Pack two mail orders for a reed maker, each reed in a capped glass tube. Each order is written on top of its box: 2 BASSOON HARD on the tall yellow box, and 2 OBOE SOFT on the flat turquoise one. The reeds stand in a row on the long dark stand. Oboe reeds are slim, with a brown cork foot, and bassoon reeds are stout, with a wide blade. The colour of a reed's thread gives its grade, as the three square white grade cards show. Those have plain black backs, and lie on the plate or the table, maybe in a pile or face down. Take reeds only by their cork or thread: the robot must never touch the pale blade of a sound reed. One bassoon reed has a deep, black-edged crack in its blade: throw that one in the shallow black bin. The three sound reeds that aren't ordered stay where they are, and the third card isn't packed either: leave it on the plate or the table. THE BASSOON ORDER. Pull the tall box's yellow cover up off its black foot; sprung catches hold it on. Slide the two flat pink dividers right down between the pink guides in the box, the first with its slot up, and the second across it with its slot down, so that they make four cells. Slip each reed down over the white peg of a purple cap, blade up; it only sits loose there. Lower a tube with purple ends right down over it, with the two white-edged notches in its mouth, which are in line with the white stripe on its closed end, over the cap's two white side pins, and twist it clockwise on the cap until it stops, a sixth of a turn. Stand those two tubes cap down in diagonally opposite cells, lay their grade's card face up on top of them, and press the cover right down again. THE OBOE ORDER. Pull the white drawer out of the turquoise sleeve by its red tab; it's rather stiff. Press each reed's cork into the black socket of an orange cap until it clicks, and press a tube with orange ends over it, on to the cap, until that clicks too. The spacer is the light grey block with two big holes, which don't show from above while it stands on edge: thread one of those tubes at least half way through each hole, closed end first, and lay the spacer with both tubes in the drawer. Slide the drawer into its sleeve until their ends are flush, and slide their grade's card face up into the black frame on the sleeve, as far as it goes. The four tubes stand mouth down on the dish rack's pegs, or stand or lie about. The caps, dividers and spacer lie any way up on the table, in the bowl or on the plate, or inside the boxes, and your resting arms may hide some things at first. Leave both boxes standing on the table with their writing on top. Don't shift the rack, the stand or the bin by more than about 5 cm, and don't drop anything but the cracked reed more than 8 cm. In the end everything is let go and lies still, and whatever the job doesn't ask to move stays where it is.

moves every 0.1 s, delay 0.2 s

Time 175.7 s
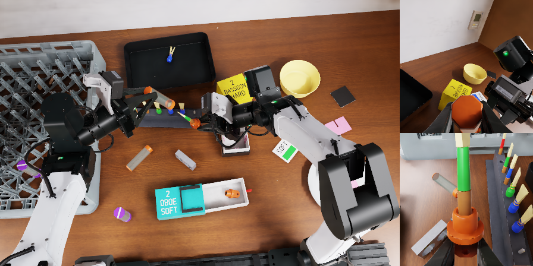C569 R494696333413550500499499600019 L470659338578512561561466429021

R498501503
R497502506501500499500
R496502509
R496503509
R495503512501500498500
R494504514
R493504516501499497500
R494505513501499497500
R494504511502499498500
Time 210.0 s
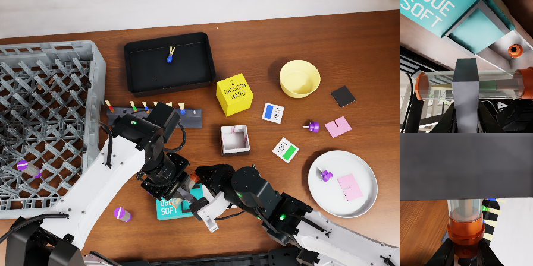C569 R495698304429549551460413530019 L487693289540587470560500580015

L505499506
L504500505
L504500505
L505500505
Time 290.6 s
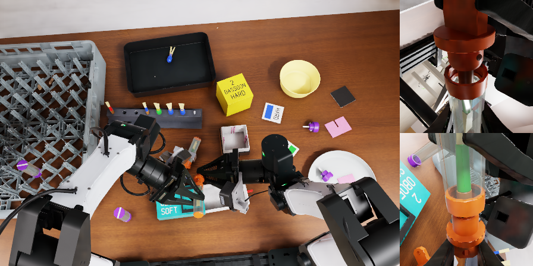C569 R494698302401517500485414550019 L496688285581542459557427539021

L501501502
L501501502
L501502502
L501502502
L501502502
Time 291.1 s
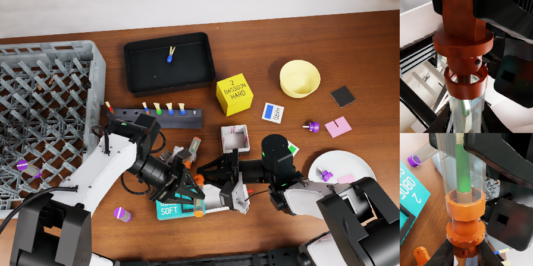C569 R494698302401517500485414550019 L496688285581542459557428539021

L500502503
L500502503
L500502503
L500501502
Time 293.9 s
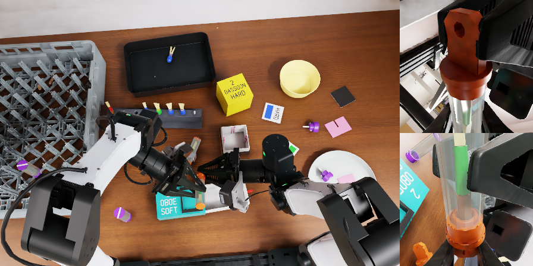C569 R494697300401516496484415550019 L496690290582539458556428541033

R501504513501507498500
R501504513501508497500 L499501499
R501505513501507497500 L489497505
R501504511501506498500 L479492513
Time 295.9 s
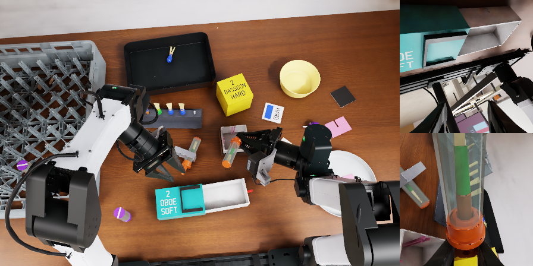C569 R521699327412519544507415551019 L482696301557571459580463547033

L494518511497486529500
L494516513500485529500
L495514515502483528500
L496511518504482527500
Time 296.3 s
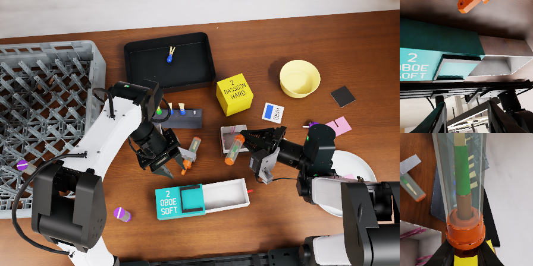C569 R521698328412519544507414551019 L481700305541583463581485556033

R500500498 L497509520505480526500
R499500497 L499508523507479524500
R499500498 L500506524509478522500
R500500498 L500505524510477520500
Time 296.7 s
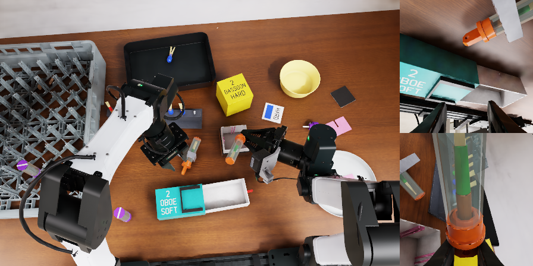C569 R522698328412518544508414550019 L482703311527593474573498568033

L500505523510476519500
L499505515507482515500
L498508513507482514500
L499510512507482514500
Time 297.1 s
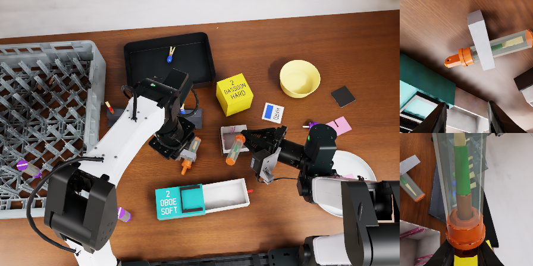C569 R522698328412518544508414550019 L484704318516598488559500581033

L499509510506484512500
L498510506504487510500
L497510505504489509500
L497511503503491508500
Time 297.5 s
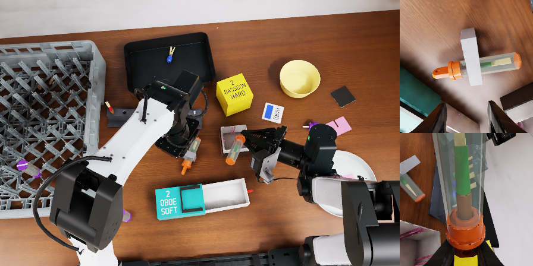C569 R522698328412518544508414551019 L484706322509600495548500588033

L497513500502492508500
L497514499501493507500
L496515497501494507500
L496514495500495507500
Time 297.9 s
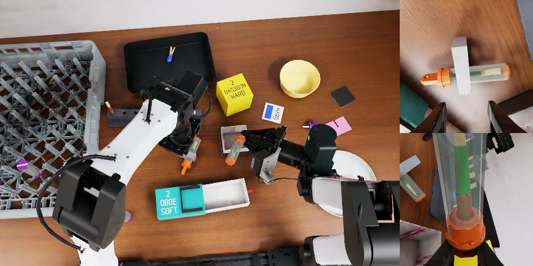C569 R522698327412518544508414551019 L485707324506600500541497591033

L495512493499497506500
L495510493498498506500
L495509493498498505500
L495509493498498505500
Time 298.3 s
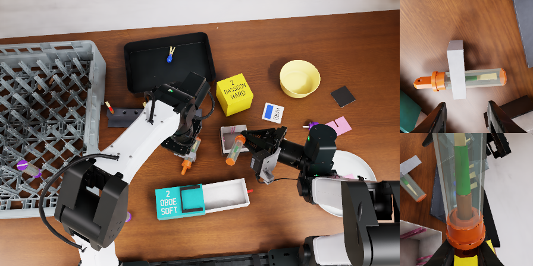C569 R522698327412518544508415551019 L485709325504600502539497592033

L495508492498499505500
L496507493498499504500
L498505496
L498502498
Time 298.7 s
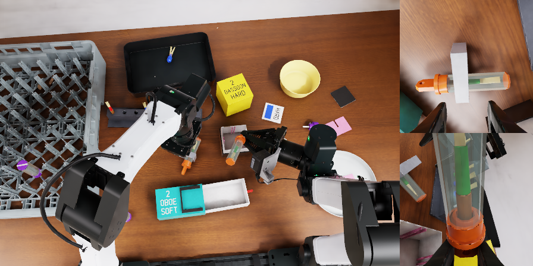C569 R522698327412518544508414551019 L485710324501600501538499592033

hold
hold
hold
hold
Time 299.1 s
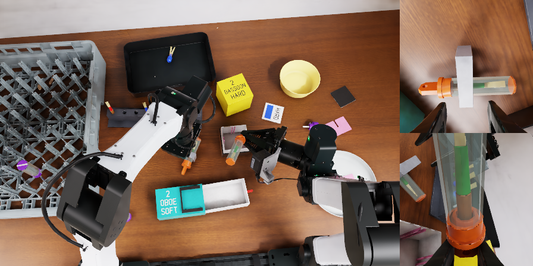C569 R522698327412518544508414551019 L484711324500600500537500593033

L501502500
L501505499
L500508499
L501509499
L501509500500499499500
L501509500
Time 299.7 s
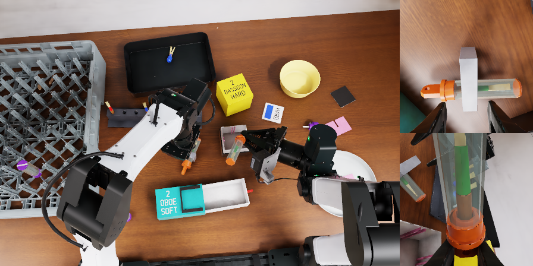C569 R522698327412518544508414551019 L484713323500600500538500593033

L501510500
L501509500
L501510500
L501510500
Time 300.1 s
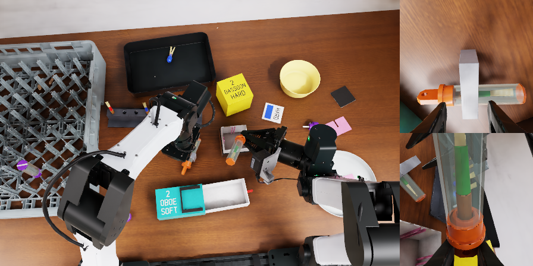C569 R522698327412518544508414551019 L484716323500600500537500593033

L501510500
L501509500
L501509501
L501509501
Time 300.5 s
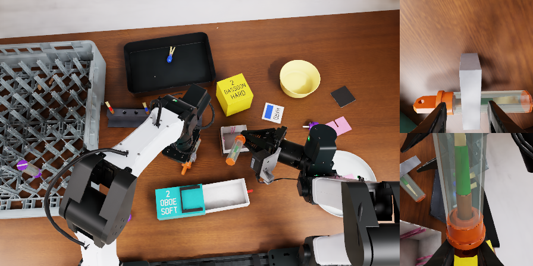C569 R522698327412518544508414551019 L484718322500600500537500593033

L501510501
L501507501
L501504501
L501502501
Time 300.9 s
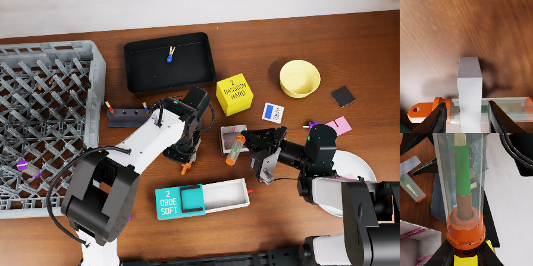C569 R522698327412518544508414551019 L484721323500600500537500593033

hold
hold
hold
L500501500500500499467
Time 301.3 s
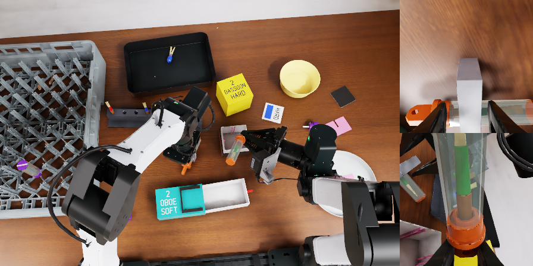C569 R522698327412518544508414551019 L484721323500600500537500593033

L500500500500500499467
L500500499500500500486
L501500499500500500486
L500500499500500500486
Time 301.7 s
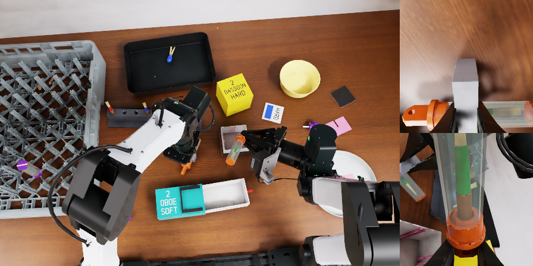C569 R522698327412518544508414551019 L484722323500600500537500593015

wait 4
L502485502501500499490
L504470504503501498490
L506465507505501497490
L506460504506509495490
L505457495506517495490
L504457490506524495490
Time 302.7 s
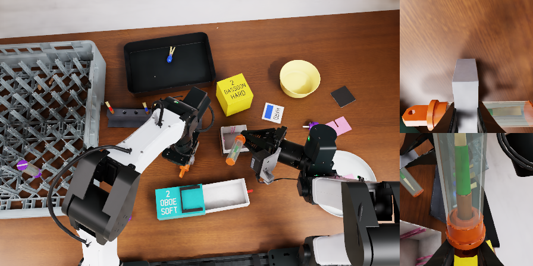C569 R522698327412518544508414551019 L483719321499600497537503593015

L503461488506528496490
L502467485505529497490
L501471484504530498490
L502472482504530497490
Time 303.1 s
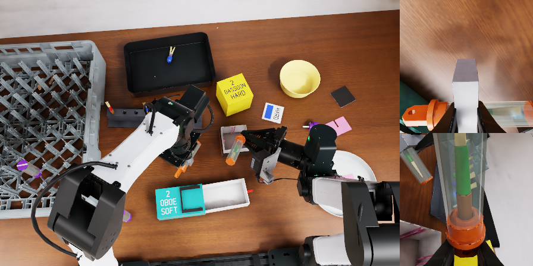C569 R522698327412518544508414551019 L482710317500600501557499582015

L502472482505531497490
L502472481505531497490
L502473480505531497490
L502475480505531497490
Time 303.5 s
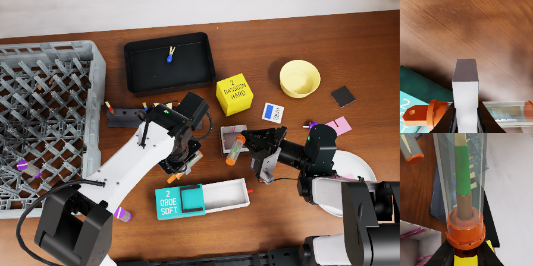C569 R522698327412518544508414551019 L482705311501600502577498563015

L502477479505531497490
L502478479504531497490
L502479479504531497490
L502480479504531497490
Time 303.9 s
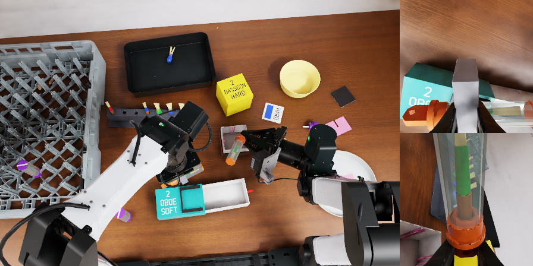C569 R522698327412518544508414551019 L482700304503600503592496539015

L502481478505531497490
L501482478505532497490
L501483478505531497490
L501484478504531497490
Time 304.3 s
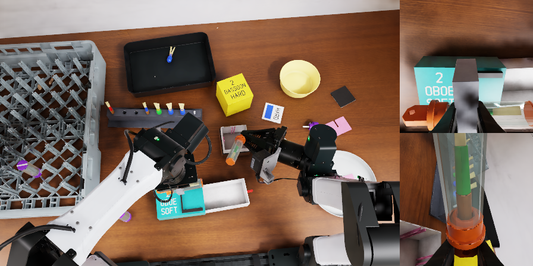C569 R522698327412518544508414551019 L482697297505600504599495511015

L501485478504531497490
L500486478504531497490
L500487478505531497490
L500488478505531497490
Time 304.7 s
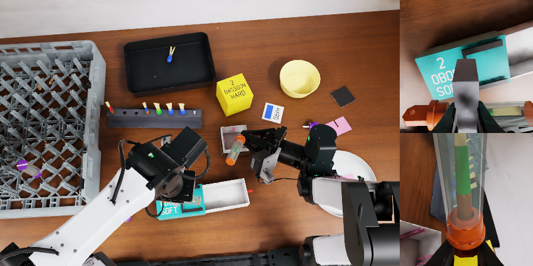C569 R522698327412518544508414551019 L481695290507600504598494483015

L500489478505531497490
L499490478504531497490
L499490479504531497490
R485501496504495498500 L498492479504530497490
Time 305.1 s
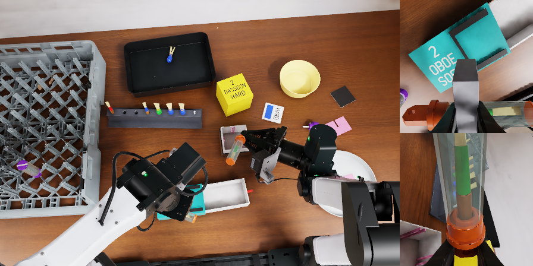C569 R522698327412518544508414551019 L480694283509599505589494455015

R470502492508490496500 L498493479504528497490
R469502492509490496500 L498493484503522497490
R467504491511489495500 L497495484503522497490
R463504491513488495500 L496497482503523497490
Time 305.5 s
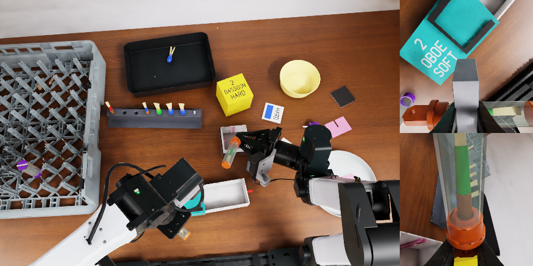C569 R516698325409518538503412548019 L479694276511599505575495434015

R466503492512489496500 L496497483502521497490
R465502492513489496500 L496498483502521497490
R463500491515489496500 L495500482502522498490
R465500492514489497500 L495499483502521498490
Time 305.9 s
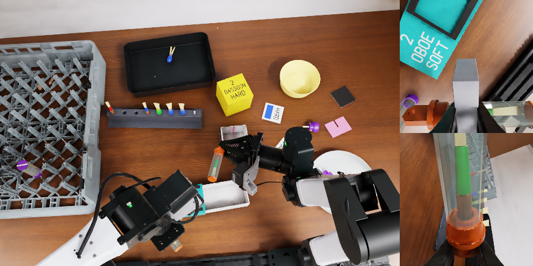C569 R506700320406519528494408540019 L477696271511599504561496421015

R465501490514489498500 L496498485503521497490
R463501487515489498500 L497498486503522497490
R465501486514489498500 L498498487503520497490
R467501485514489499500 L501495490503520496490
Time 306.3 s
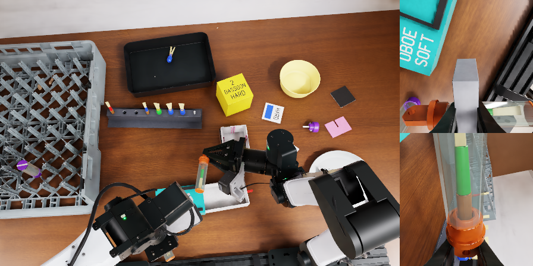C569 R495701314403519518487405527019 L475698267512599504545498411015

R468500486514490500500 L503493493503520496490
R470501485513491500500 L504491494503519496490
R474501488511493500500 L504492494502516496490
R478500491509494500500 L504491500502513496490
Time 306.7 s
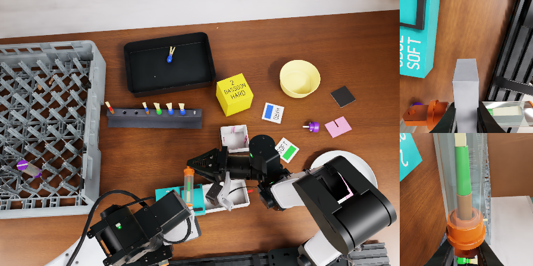C569 R486702307402518508483402514019 L474698265513599504529500404015

R481500493508495500500 L504491504502510497490
R483499494508495501500 L504490507502508497490
R485500495507496501500 L504490508502506496490
R485500496506496501500 L506488509502506496490
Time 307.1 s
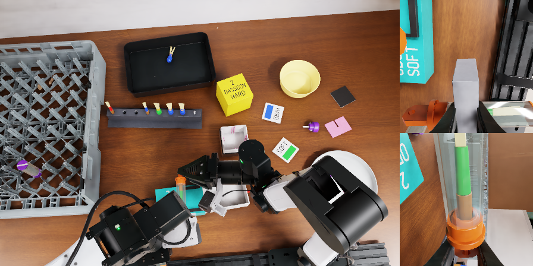C569 R482702303402518504482402507019 L474698265514599503520500402015

R486499496506496501500 L507487509503506495490
R486499496506496501500 L508486510503505495490
R486499495506496501500 L509484511503505494490
R487499498505497501500 L510484510503504494490
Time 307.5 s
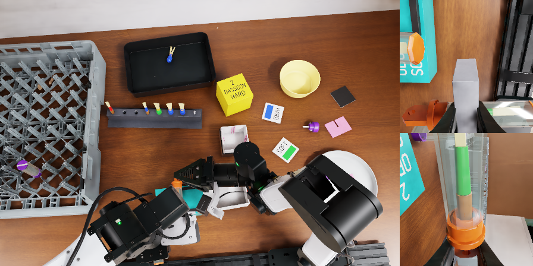C569 R480703301402518501482402504019 L473699266513599503517500401015

R489498500504498501500 L510485508503503494490
R491498501503499501500 L510485507503503494490
R492498501503499501500 L510485507503502494490
R492498501503499501500 L510485506503502494490
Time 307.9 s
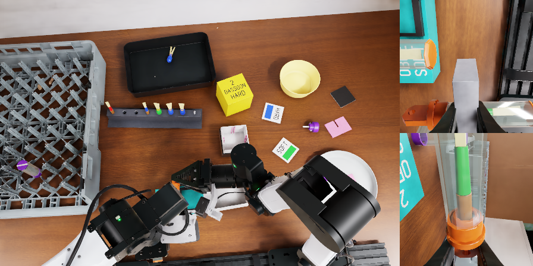C569 R479703301402518500482402502019 L473699267512599502515501401015

R492498501503499501500 L510485506503501494490
R494499501 L508488504502501495490
R496500501 L505493502501501497490
L502496501
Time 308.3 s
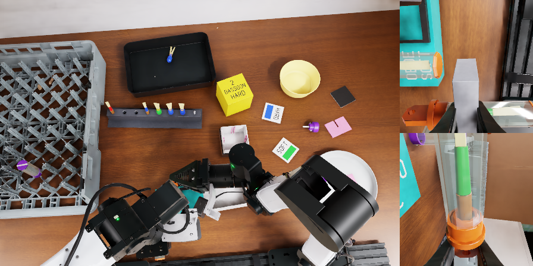C569 R477702301402518500482402500019 L475696268516599504514502401015

L501498501
hold
hold
hold
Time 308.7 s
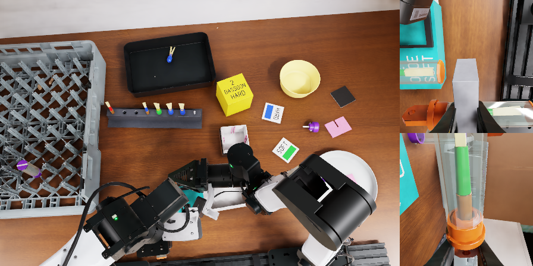C569 R477702301402518500482402499019 L476695268517598504513502401015

R496492499499499500500
R493484499498498500500
R494484499
R497482500
R499489499
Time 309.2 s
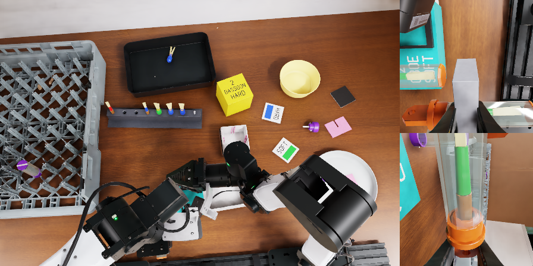C569 R475701301402519499481402500019 L476695269517598504513502401015

R500492498
R501492498
R501492499
R501493499
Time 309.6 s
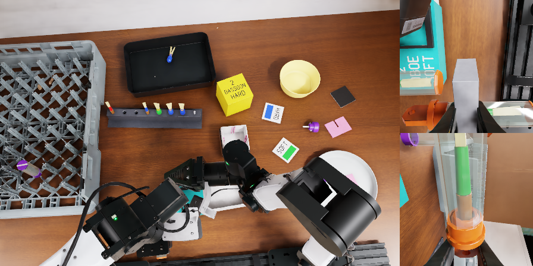C569 R475700301402518498482402500019 L476695269518598504513502401015

R501497499
hold
hold
hold
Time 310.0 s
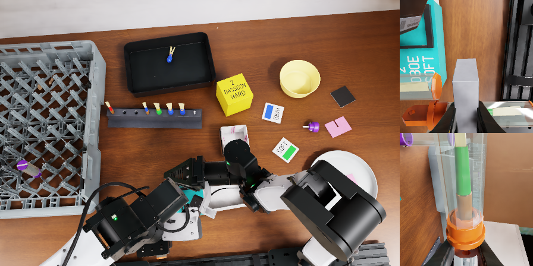C569 R475698301402517499483402500019 L476695269518598504513502401015

hold
L499500501
L499501503
L499501504
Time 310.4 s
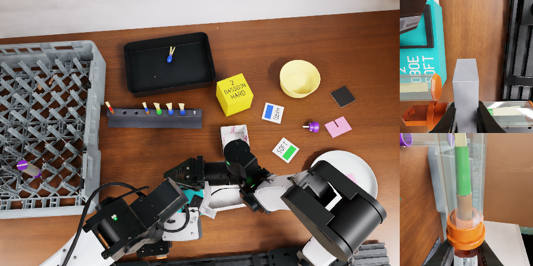C569 R475698301402517499483402500019 L476695269518598504513502401015

L499502504
L499502504
L500502504
L500502503
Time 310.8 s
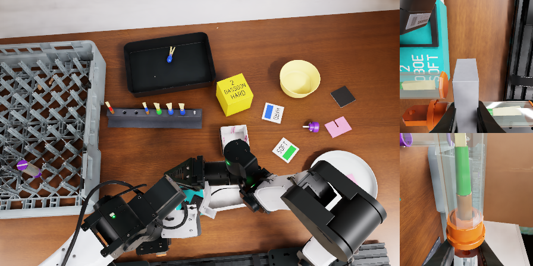C569 R475698301402517499483402500019 L475695270518598506514503401015

L500502503
L500502502
L501502501
L501503499
